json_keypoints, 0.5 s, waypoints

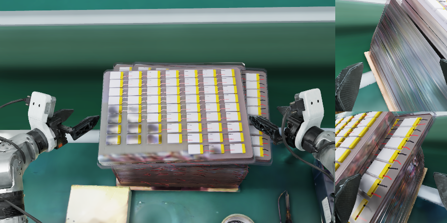R 408 -181 226, 71 59 -37, 46 -80 -39, 82. L 410 222 216, 72 -59 -38, -46 -80 38, 82. Camera 0 1 925, 51 4 -86, 2 -100 -3
{"right": {"points": [322.7, -251.9, 271.4, 384.8, -140.1, 246.4, 431.5, -221.1, 206.5]}, "left": {"points": [324.0, 292.3, 260.7, 386.7, 180.8, 235.2, 433.3, 262.9, 196.0]}}

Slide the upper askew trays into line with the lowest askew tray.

{"right": {"points": [331.5, -255.8, 270.0, 394.5, -144.5, 244.4, 441.1, -226.8, 205.6]}, "left": {"points": [323.9, 292.3, 260.6, 386.6, 180.8, 235.2, 433.2, 262.8, 195.9]}}
